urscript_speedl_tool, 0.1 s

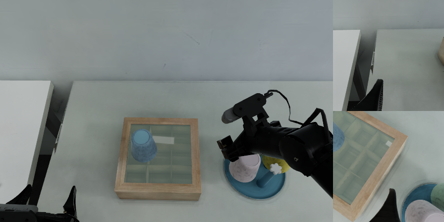R 159 543 277, -28 83 49, 87 0 50, 72. L -283 607 167, 1 33 94, 100 5 -3, 100. Camera 763, -1 84 55, 100 1 0

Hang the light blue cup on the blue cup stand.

speedl(in_tool([0.072, -0.121, 0.033, 0.16, -0.01, -0.21]), a=5) # right
rq_move(71) # right
speedl(in_tool([0.000, 0.000, 0.000, 0.00, 0.00, 0.00]), a=5) # left
rq_move(0) # left
